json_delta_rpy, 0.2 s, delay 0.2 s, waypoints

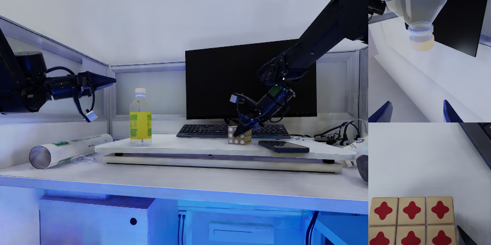R 609 -210 90, 45 55 -70, 78 -63 1, 67. L 543 188 247, 47 -86 20, 88 48 -1, 46. Camera -27 -11 145, 100 -2 -3, -2 -100 -1

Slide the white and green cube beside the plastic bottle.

{"right": {"position": {"x": 0.4, "y": 0.5, "z": -0.2}, "rotation": {"roll": 0.3, "pitch": 0.1, "yaw": 0.2}, "grip": 0.46}, "left": {"position": {"x": 0.6, "y": 0.6, "z": 0.5}, "rotation": {"roll": 0.4, "pitch": -0.3, "yaw": -0.1}}}
